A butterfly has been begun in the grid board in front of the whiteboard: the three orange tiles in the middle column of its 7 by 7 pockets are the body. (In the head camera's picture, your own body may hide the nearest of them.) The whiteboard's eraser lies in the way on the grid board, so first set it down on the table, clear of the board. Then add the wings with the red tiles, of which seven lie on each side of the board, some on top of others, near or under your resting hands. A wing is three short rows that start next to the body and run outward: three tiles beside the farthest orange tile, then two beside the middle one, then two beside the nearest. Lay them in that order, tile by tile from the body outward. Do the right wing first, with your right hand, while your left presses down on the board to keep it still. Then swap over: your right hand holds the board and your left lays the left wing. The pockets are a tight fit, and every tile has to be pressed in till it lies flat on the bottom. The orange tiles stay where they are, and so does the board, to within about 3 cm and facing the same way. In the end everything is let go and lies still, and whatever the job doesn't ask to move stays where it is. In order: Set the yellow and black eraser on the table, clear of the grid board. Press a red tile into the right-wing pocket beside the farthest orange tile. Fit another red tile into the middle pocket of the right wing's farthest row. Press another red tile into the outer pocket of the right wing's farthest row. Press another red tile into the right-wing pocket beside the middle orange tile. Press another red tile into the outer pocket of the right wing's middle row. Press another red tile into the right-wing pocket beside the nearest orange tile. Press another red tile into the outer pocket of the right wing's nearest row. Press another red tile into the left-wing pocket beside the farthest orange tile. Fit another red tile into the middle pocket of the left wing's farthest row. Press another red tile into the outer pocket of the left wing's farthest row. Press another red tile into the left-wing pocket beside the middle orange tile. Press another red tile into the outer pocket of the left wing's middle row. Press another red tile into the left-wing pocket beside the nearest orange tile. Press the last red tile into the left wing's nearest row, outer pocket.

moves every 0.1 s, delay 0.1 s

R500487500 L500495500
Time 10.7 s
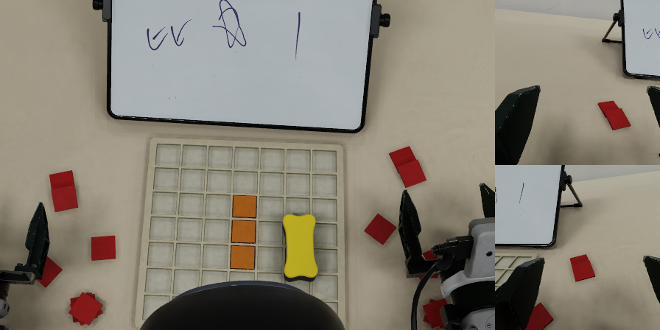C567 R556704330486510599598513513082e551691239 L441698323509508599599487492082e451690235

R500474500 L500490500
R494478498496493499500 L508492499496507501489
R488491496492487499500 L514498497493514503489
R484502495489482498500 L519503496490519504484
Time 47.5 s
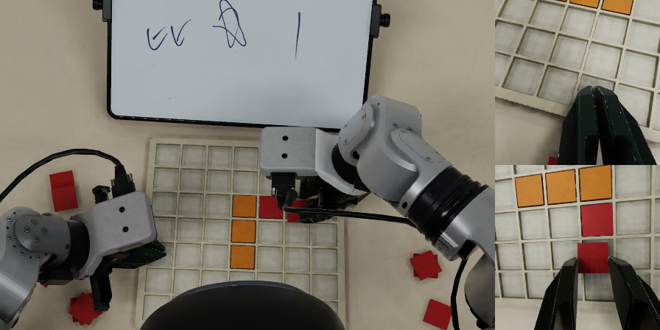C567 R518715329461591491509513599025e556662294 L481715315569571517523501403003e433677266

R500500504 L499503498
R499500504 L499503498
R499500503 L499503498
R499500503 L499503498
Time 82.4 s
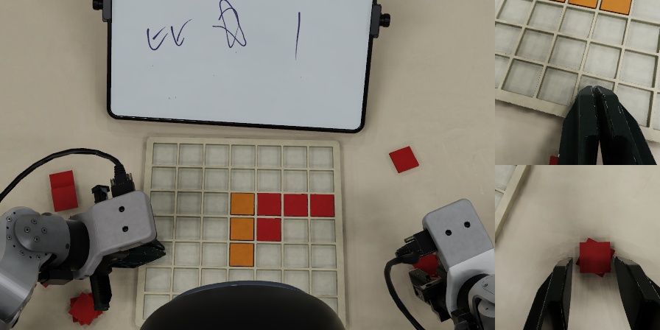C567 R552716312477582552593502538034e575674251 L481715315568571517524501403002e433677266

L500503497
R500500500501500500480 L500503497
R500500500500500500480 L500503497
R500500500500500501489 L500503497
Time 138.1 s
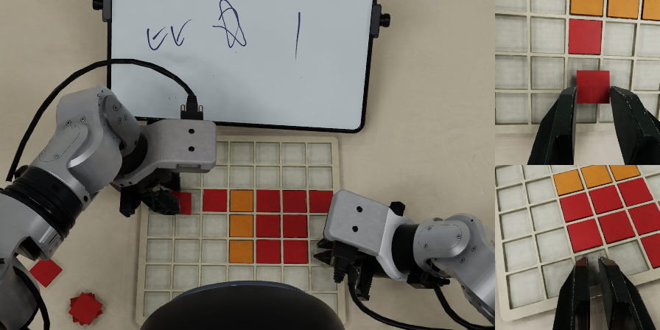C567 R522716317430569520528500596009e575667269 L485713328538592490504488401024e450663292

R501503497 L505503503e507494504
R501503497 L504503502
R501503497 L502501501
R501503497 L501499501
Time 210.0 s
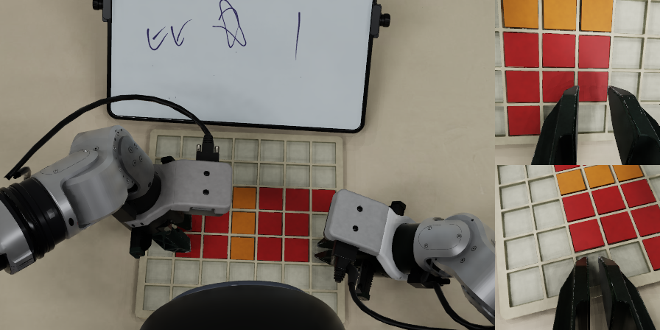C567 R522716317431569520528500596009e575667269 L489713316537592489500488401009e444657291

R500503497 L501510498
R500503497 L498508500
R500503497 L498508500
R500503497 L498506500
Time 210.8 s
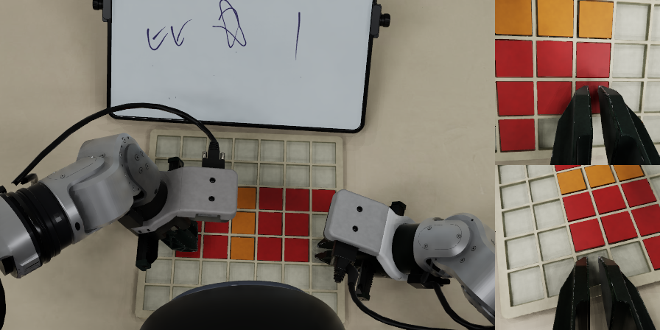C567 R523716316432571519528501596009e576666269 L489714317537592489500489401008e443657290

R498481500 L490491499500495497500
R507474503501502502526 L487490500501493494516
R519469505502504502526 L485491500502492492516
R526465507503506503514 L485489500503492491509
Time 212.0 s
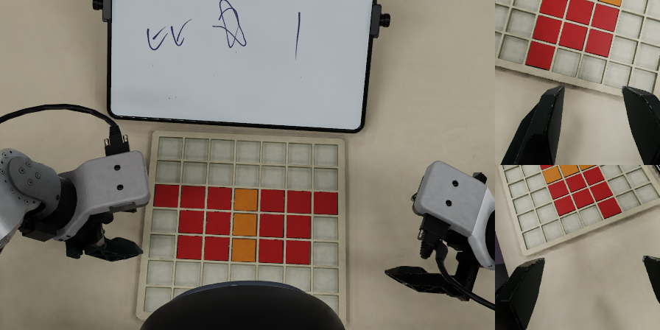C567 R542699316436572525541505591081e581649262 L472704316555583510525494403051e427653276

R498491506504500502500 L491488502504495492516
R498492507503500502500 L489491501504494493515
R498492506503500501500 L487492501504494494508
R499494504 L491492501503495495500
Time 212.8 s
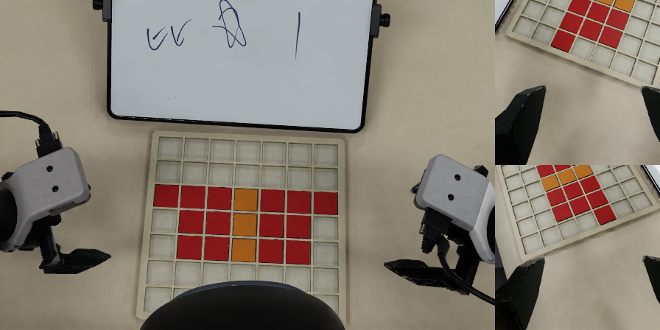C567 R541697318435571527541503591081e581648262 L465697317563574523536499407080e422649266

L492496501501496497500
L493498500501497497500
L495499500501497498500
L496501500
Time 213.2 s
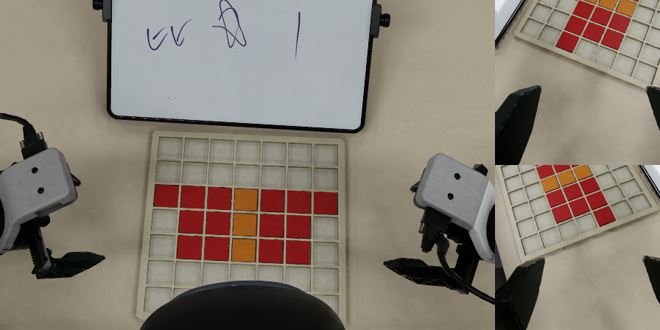C567 R541697318435571527541503591081e581648262 L464696317565572525537499407080e422648265

L497501501
L497502500
L497502500
L497502500
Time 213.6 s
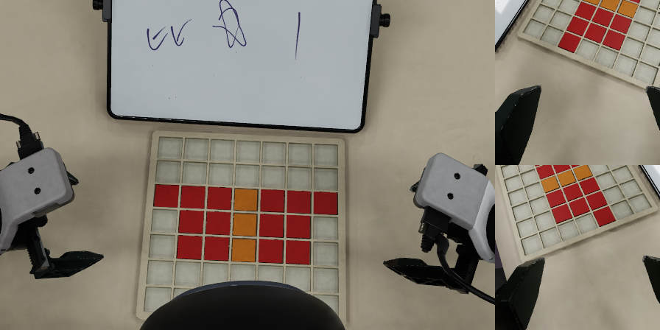C567 R541697318435571527541503591081e581648262 L464696317565571526538500407080e422648264

L497502500
L498502500
hold
hold
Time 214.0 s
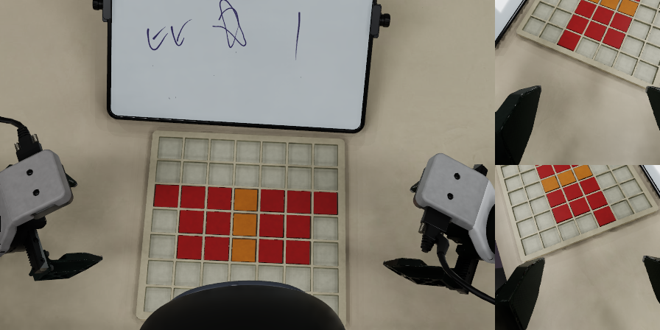C567 R541697318435571527541503591081e581648262 L464696317565571526538499408080e422648264

hold
hold
hold
hold
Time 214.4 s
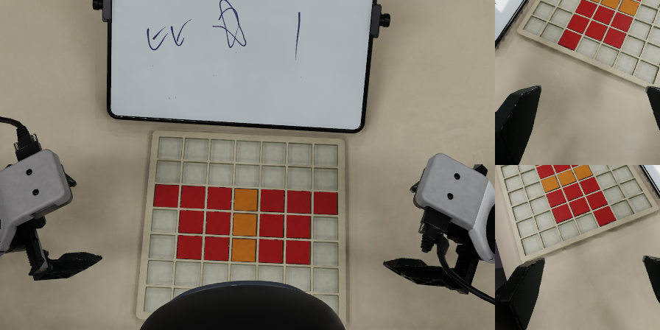C567 R541697318435571527541503591081e581648262 L463696317565571527539499408080e422648264

hold
hold
hold
hold
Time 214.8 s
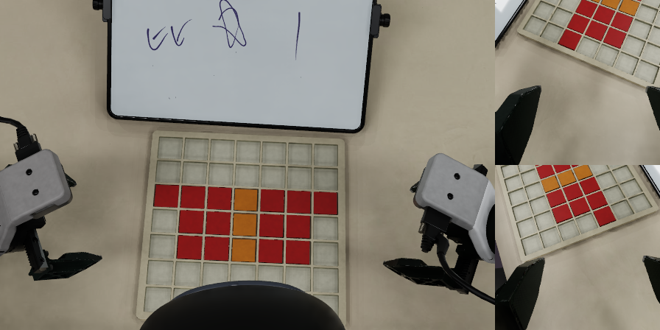C567 R541697318435571527541503591081e581648262 L463696317565571527539499408080e422648264

hold
hold
hold
hold
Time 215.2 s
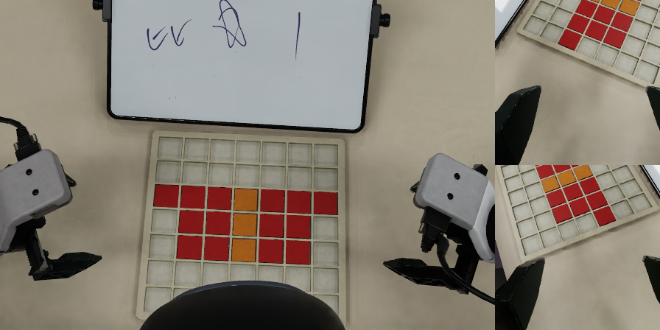C567 R541697318435571527541503591081e581648262 L463696317565571527539499408080e422648264

done
